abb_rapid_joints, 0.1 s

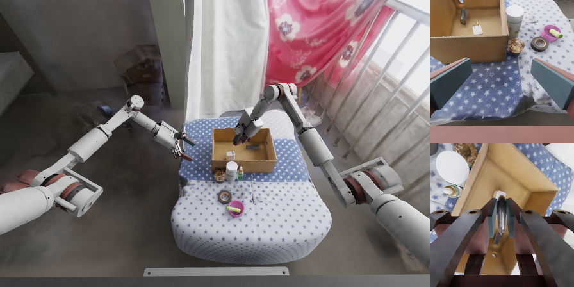R joints 153 -91 -116 -46 34 89 -98, 724 -96 172, 21 26 -94, 84 44 31, 12. L joints -133 -88 121 -49 -67 76 80, 691 99 135, -7 -71 -70, -100 9 1, 78. Torso joints 353. Base. Camera 115 0 848, 66 0 -75, -1 -100 0
T_ROB_R: MoveAbsJ [153.4,-90.7,-116.1,-46.4,33.9,89.3,-97.7], vmax, fine, tool0;
T_ROB_R: g_MoveTo 12.5;
T_ROB_L: MoveAbsJ [-133.1,-88.2,121.3,-48.6,-66.8,76.5,80.1], vmax, fine, tool0;
T_ROB_L: g_MoveTo 77.6;
Set_torso [353.3];
Set_base [0.0,0.0,0.0];

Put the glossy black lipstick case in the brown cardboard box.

T_ROB_R: MoveAbsJ [153.3,-91.3,-114.8,-42.4,30.9,84.0,-104.1], vmax, fine, tool0;
T_ROB_R: g_MoveTo 9.1;
Set_base [-0.2,-0.1,0.0];
